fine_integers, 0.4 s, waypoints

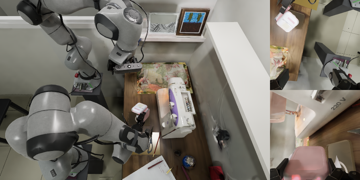R 434 -43 111, 41 80 -44, -5 -47 -88, 81. L 293 97 430, -21 5 -98, -95 -26 19, 88. Camera 376 -380 1064, -1 50 -86, 100 1 0
43359,-4340,11144,-20304,3120,-4081,8120,29331,9675,43018,24038,-18601,-2974,8837

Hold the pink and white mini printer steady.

43179,-5448,13853,-18609,6336,-1713,4140,29337,9670,43030,24039,-18599,-2974,8838
